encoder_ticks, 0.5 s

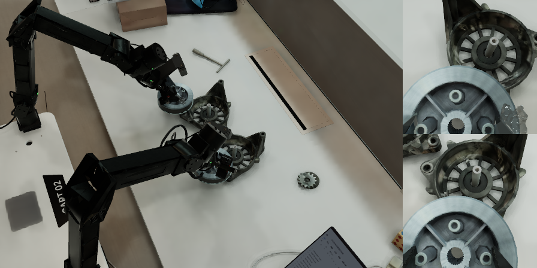R joints 16 103 74 -24 -13 -17, 434 -136 107, 48 38 -79, 61 -79 -1, 63. L joints -25 103 74 -24 -13 -14, 439 141 107, 61 -6 -79, -12 -99 -1, 63. Camera 96 -806 1182, 26 56 -79, 91 -42 0
2234,3215,2889,1770,1904,1851,63,1759,3221,2890,1778,1904,1888,63

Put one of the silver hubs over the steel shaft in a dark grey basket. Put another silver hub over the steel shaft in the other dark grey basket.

2236,3209,2895,1786,1897,1851,22,1759,3214,2899,1790,1904,1888,21
